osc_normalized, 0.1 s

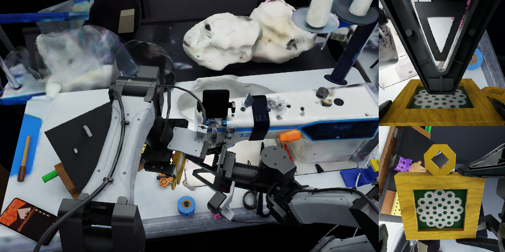R 248 47 166, 39 92 -8, -8 12 99, 97. L 264 91 193, -2 -35 -94, -92 38 -12, 82. Camera -95 109 820, 58 -7 -81, -13 -99 0

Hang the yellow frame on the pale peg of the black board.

[0.012, 0.021, 0.000, 0.001, -0.002, -0.003, -1.00, 0.002, 0.000, 0.002, 0.000, 0.000, 0.000, -0.38]
